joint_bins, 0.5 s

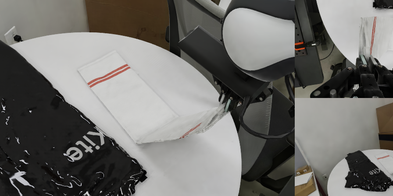R joints -20 -39 1 -163 4 129 77, 327 -104 293, 9 0 -100, 99 -13 9, 9. Camera 139 317 788, 45 -50 -74, -74 -67 0

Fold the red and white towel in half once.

127 126 129 128 128 127 128 0
